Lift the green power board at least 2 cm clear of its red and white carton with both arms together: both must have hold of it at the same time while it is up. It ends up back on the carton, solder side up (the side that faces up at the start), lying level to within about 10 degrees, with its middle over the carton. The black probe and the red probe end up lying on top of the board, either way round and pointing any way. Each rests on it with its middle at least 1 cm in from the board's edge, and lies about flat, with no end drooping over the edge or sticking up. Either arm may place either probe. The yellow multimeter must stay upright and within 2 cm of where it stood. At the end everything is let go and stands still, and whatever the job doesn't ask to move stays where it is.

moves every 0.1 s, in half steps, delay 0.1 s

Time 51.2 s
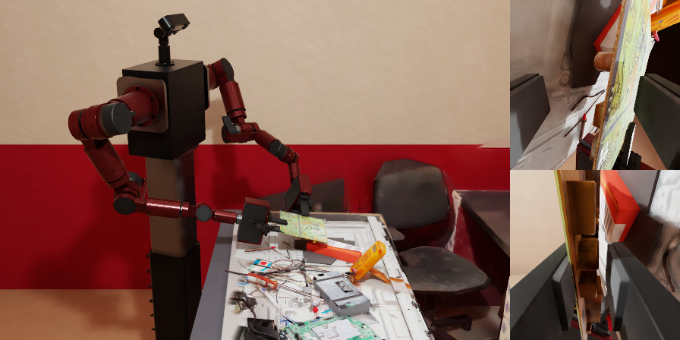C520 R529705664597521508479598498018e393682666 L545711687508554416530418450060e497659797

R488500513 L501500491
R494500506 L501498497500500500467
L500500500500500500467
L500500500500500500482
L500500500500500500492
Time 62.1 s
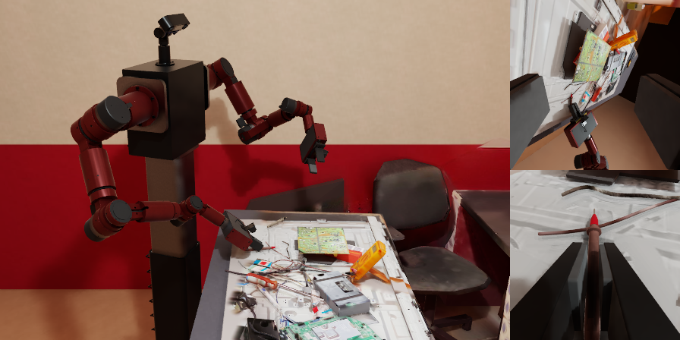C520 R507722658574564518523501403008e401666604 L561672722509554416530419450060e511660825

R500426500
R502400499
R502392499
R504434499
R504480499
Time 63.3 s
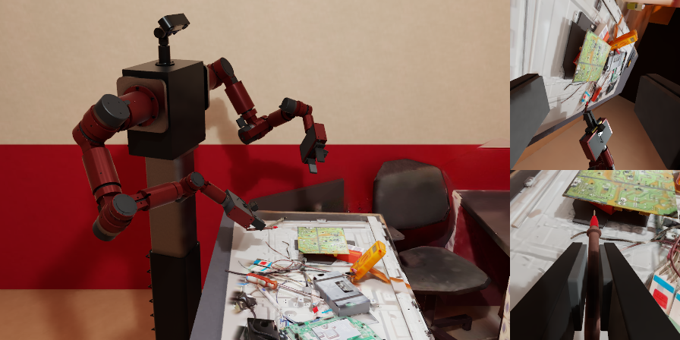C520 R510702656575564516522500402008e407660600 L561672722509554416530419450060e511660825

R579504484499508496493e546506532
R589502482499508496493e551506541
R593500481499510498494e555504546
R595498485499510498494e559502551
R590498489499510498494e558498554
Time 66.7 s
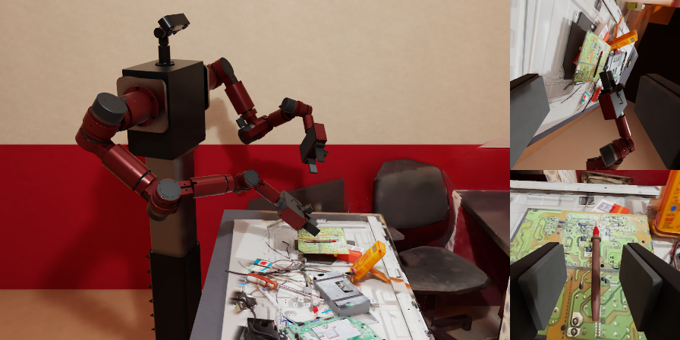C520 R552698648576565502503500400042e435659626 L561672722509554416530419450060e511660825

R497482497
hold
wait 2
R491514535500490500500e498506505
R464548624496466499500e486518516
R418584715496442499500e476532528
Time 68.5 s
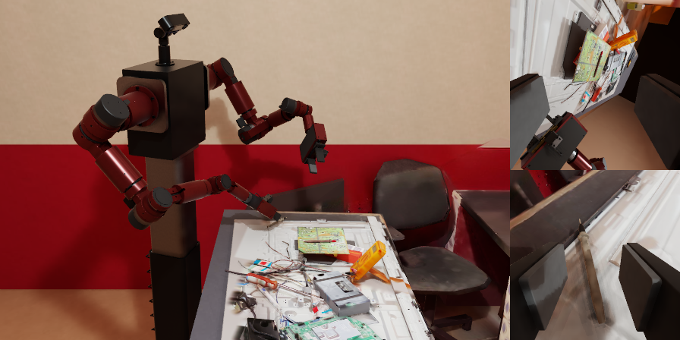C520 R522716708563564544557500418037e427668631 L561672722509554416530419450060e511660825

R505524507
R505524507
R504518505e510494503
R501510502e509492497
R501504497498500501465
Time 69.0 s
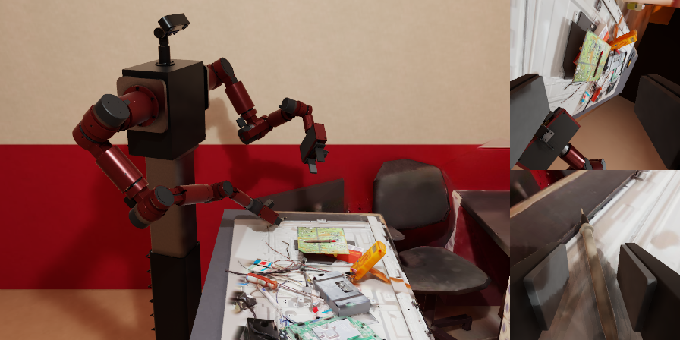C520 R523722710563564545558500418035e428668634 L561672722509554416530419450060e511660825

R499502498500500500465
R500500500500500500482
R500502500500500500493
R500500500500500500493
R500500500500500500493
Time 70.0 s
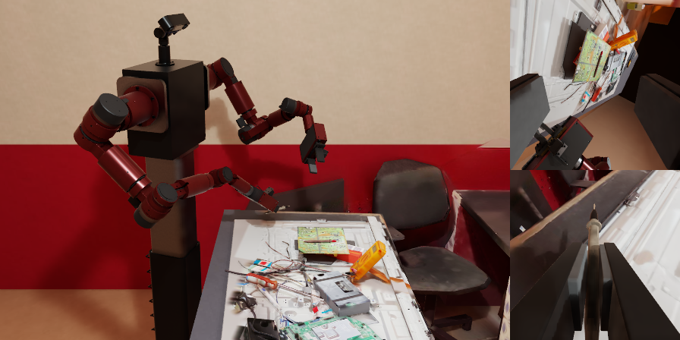C520 R522706710562564544558500418008e431663629 L561672722509554416530419450060e511660825

R504480501
hold
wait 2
R512502487500504500493e502498499
R544506452498518501493e505496502
R580508409498534501493e510492505
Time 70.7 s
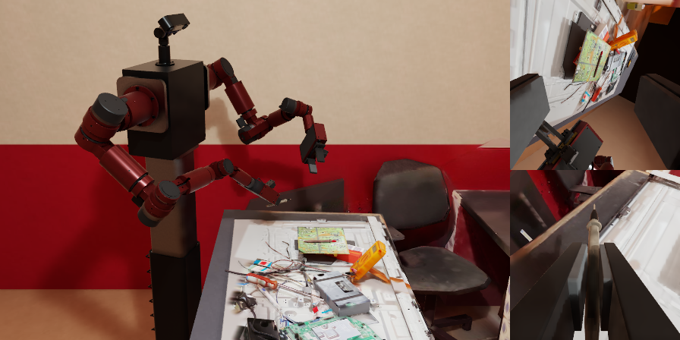C520 R525702707564564542555500416008e434660627 L561672722509554416530419450060e511660825

R600510377500544500493e512490504
R604510352500548500493e513488506
R592510343500548500493e513488506
R572508353500546500493e513490506
R550506380500536500493e510490505
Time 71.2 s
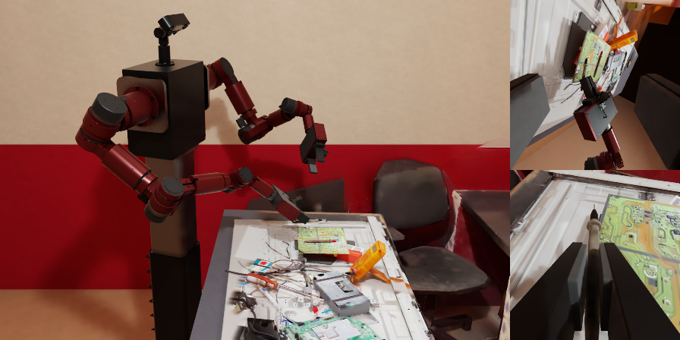C520 R550705671575564512517500401008e437658629 L561672722509554416530419450060e511660825

R527502428500522500493e507494502
R509500473500508500493e503498501
R502500495
hold
hold
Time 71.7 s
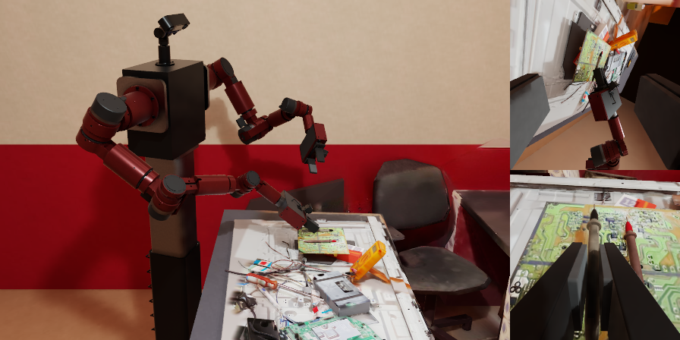C520 R555705658576564502503500400008e438657629 L561672722509554416530419450060e511660825

hold
R502506499
R502512499
R503516501
R503516501
R501514502
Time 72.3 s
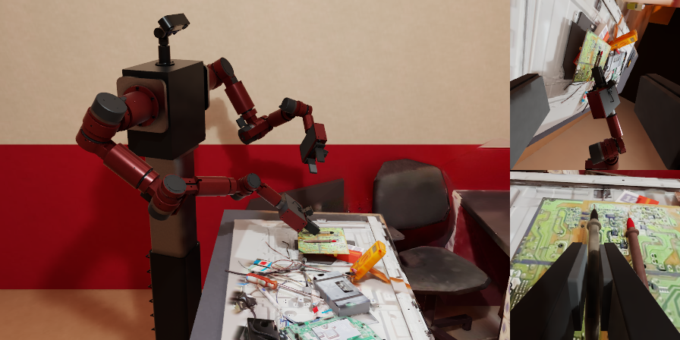C520 R555707658577564502503500400008e438657630 L561672722509554416530419450060e511660825

R500512500
R500506500502500499517
R500502500502500499517
R500500500500500500511
hold
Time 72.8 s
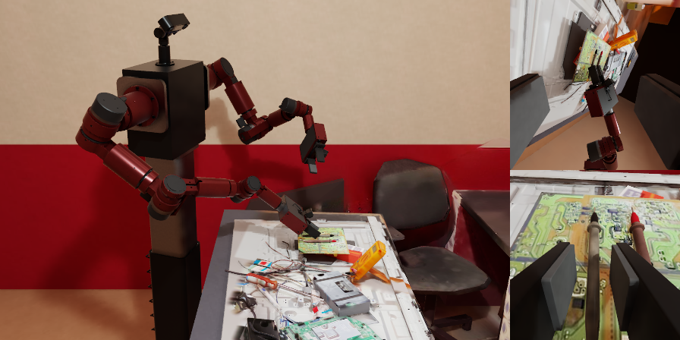C520 R556709658577564503503500400024e438658631 L561672722509554416530419450060e511660825

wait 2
R494478500
R487456500
R475428496502500499520
R463408497502500499520
R456400495499500498506
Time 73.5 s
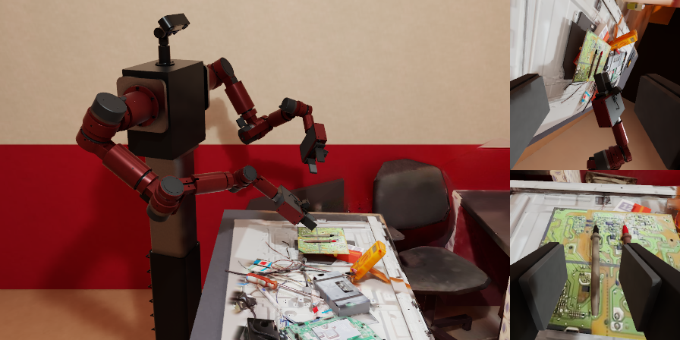C520 R551698658576565503503501400041e437657626 L561672722509554416530419450060e511660825

R452398498e490498472
R474440499e494502489
R494484502
hold
hold
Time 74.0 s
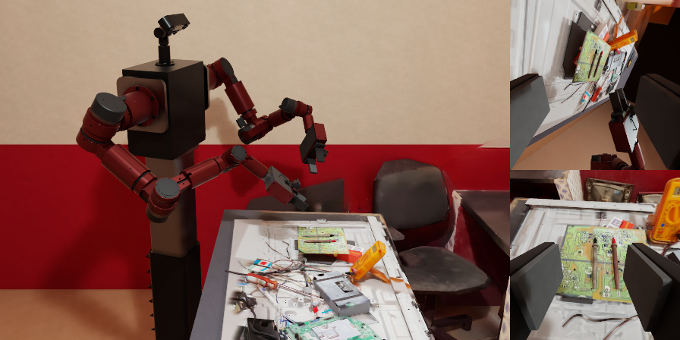C520 R544683658577564503503500400044e435656620 L561672722509554416530419450060e511660825

hold
hold
hold
hold
hold
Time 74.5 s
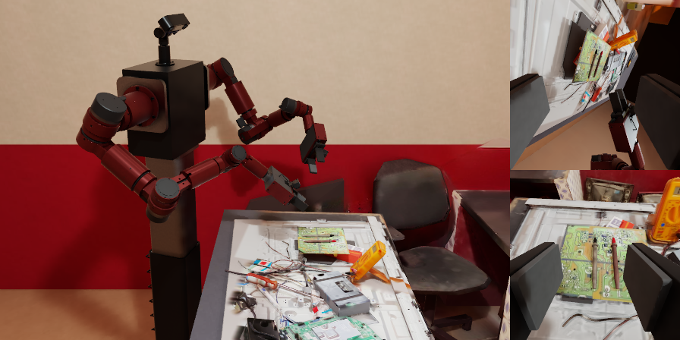C520 R544683658577564503503500400044e435656620 L561672722509554416530419450060e511660825

hold
hold
hold
hold
hold
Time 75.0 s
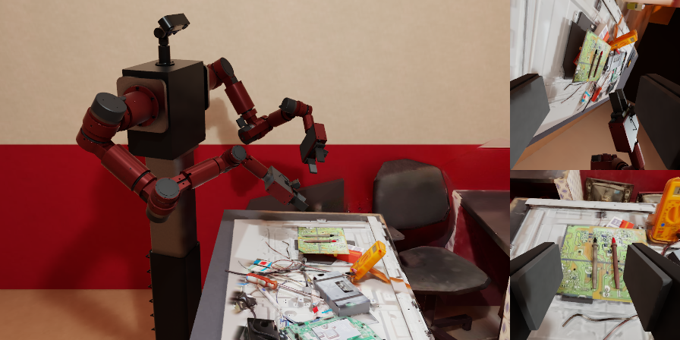C520 R544683658577564503503500400044e435656620 L561672722509554416530419450060e511660825

done
